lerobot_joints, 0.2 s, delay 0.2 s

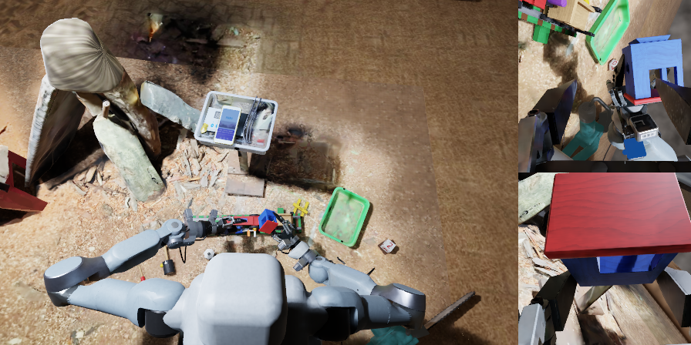R joints -57 33 -41 99 -23 20 43, 357 -69 301, 71 70 4, 44 -50 74, 64. L joints 36 -17 40 -116 -146 21 -4, 319 52 316, 22 -85 -49, 36 -39 84, 66. Camera 25 -30 1568, 40 1 -92, 3 -100 0
{"right_j1.pos": -56.9, "right_j2.pos": 32.9, "right_j3.pos": -41.1, "right_j4.pos": 98.7, "right_j5.pos": -23.0, "right_j6.pos": 19.5, "right_j7.pos": 43.2, "right_grip.pos": 63, "left_j1.pos": 35.8, "left_j2.pos": -16.9, "left_j3.pos": 40.2, "left_j4.pos": -116.0, "left_j5.pos": -146.0, "left_j6.pos": 21.3, "left_j7.pos": -3.6, "left_grip.pos": 65}

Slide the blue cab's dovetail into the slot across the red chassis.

{"right_j1.pos": -59.4, "right_j2.pos": 29.1, "right_j3.pos": -39.0, "right_j4.pos": 101.9, "right_j5.pos": -11.0, "right_j6.pos": 23.9, "right_j7.pos": 47.4, "right_grip.pos": 23, "left_j1.pos": 36.1, "left_j2.pos": -19.6, "left_j3.pos": 40.8, "left_j4.pos": -109.1, "left_j5.pos": -128.0, "left_j6.pos": 25.3, "left_j7.pos": 6.8, "left_grip.pos": 65}
